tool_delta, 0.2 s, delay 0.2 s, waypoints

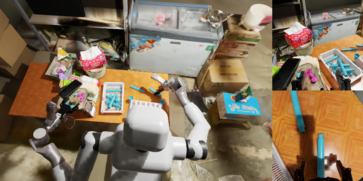R 189 1204 626, -34 90 26, 61 0 79, 70. L -385 953 412, 42 27 87, 90 3 -44, 70. Camera 1257, 1 89 46, 100 -1 0

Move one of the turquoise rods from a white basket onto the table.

R498501504499501500474
